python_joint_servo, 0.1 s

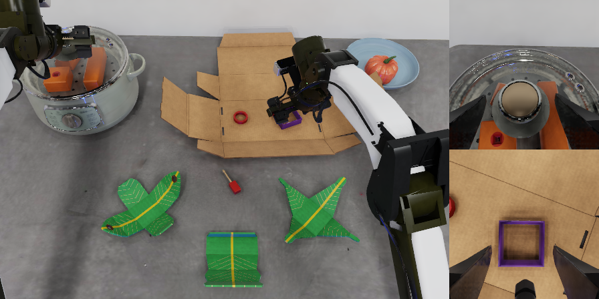R joints 13 143 131 -54 -3 -7, 564 -160 34, 35 15 -93, 39 -92 0, 67. L joints 3 126 118 -28 -1 1, 622 334 189, 79 4 -62, 4 -100 -1, 73. Camera 1 9 689, 57 -1 -82, -1 -100 1
right.servo_j([0.225, 2.487, 2.289, -0.944, -0.052, -0.122])
right.gripper.move(0.067)
left.servo_j([0.053, 2.197, 2.057, -0.486, -0.011, 0.017])
left.gripper.move(0.073)

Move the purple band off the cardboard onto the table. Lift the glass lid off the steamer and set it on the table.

right.servo_j([0.226, 2.501, 2.297, -0.935, -0.054, -0.119])
right.gripper.move(0.066)
left.servo_j([0.054, 2.217, 2.057, -0.466, -0.008, 0.017])
left.gripper.move(0.072)
